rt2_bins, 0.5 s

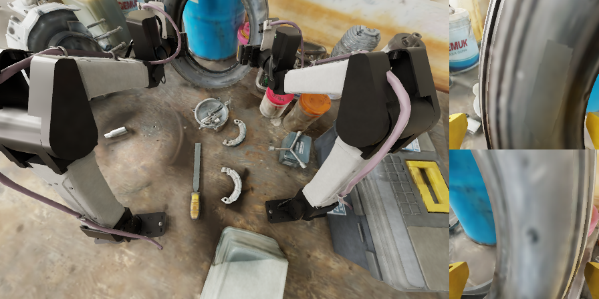R 573 -187 171, 95 16 -26, 15 -99 -4, 94. L 607 130 192, 97 -9 -23, -10 -100 -1, 94. Camera 44 1 542, 34 -8 -94, -10 -99 5

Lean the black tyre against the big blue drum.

0 76 121 171 129 128 128 0 76 137 172 128 128 128 0
